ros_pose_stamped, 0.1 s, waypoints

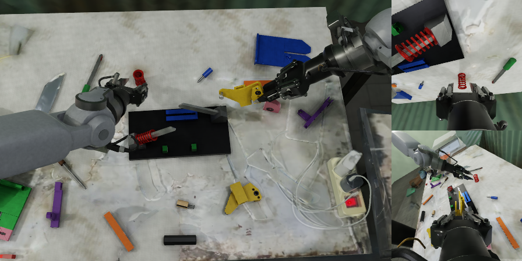R 507 -166 161, -13 79 -60, 90 -16 -41, 18. L 616 122 50, 67 -20 -71, 29 96 0, 47. Camera 119 -7 996, 35 -2 -94, -5 -100 0
right_pose: {position: {x: 0.5068, y: -0.1660, z: 0.1608}, orientation: {x: -0.739, y: -0.505, z: -0.187, w: 0.405}}
right_gripper: {position: 0.0183}
left_pose: {position: {x: 0.6161, y: 0.1220, z: 0.0502}, orientation: {x: 0.134, y: 0.916, z: -0.057, w: 0.374}}
left_gripper: {position: 0.0470}

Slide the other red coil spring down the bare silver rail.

right_pose: {position: {x: 0.5064, y: -0.1664, z: 0.1603}, orientation: {x: -0.739, y: -0.505, z: -0.187, w: 0.405}}
right_gripper: {position: 0.0000}
left_pose: {position: {x: 0.6389, y: 0.1174, z: 0.0259}, orientation: {x: 0.133, y: 0.916, z: -0.055, w: 0.376}}
left_gripper: {position: 0.0484}
